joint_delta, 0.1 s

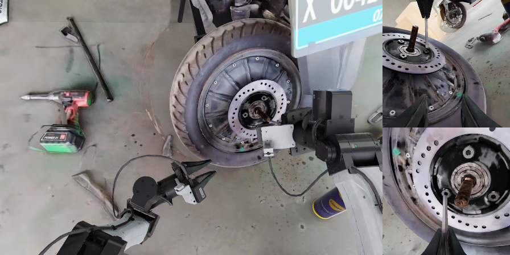R joints 4 76 83 -58 -9 -98, 340 -177 285, 62 20 -76, 73 20 65, 5. L joints -22 81 12 73 41 35, 258 6 191, 45 -89 6, -69 -39 -61, 32. Camera -5 52 892, 48 0 -87, 1 -100 0

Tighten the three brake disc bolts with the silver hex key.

R505512505496505516495 L498499502500497500501
